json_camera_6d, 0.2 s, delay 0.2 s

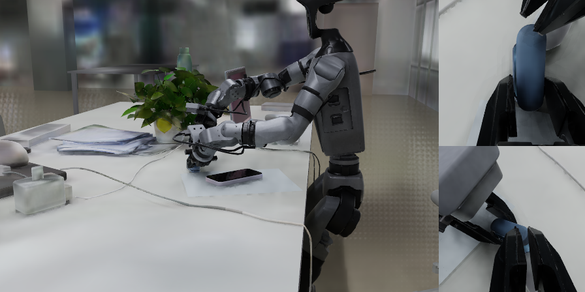R -79 -6 1383, -44 80 -42, -80 -13 59, 8. L -73 56 1371, -30 43 85, 93 -9 37, 28. Camera 373, 0 -98 -22
{"right": {"position": [-0.079, -0.006, 1.383], "rotation": [-0.418, -0.590, -0.691, -0.797, -0.127, 0.590], "gripper": 0.008}, "left": {"position": [-0.073, 0.056, 1.371], "rotation": [-0.234, -0.900, 0.368, 0.926, -0.091, 0.366], "gripper": 0.028}}

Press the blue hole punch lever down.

{"right": {"position": [-0.076, 0.020, 1.393], "rotation": [-0.420, -0.581, -0.697, -0.803, -0.119, 0.583], "gripper": 0.008}, "left": {"position": [-0.071, 0.060, 1.370], "rotation": [-0.236, -0.894, 0.381, 0.927, -0.089, 0.366], "gripper": 0.000}}
